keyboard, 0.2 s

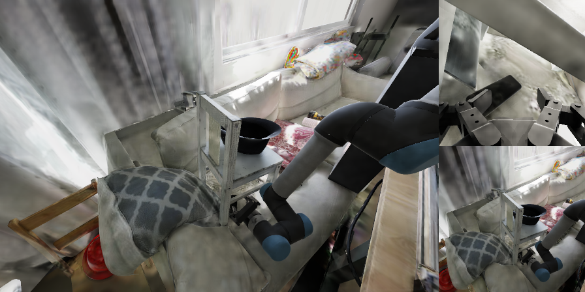R 52 734 382, -35 48 81, 76 -35 54, 65. Camera 822, -4 68 73, 100 6 0

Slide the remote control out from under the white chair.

> d5 f2 w2
